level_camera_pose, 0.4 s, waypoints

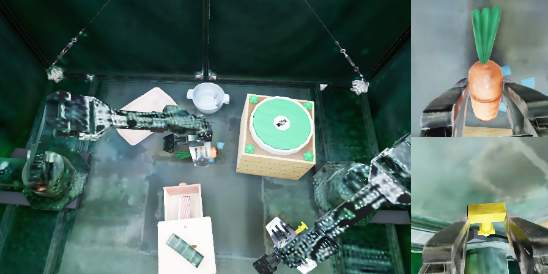R 258 878 71, 30 93 23, -61 0 79, 43. L -10 897 344, -2 100 0, -11 0 99, 35. Camera 927, 0 91 41, 100 -1 0
R565719268530593523439500579043 L498724336498600500489500599035

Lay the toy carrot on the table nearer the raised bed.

R565719268530593522439501579000 L498726337499600501489499599000
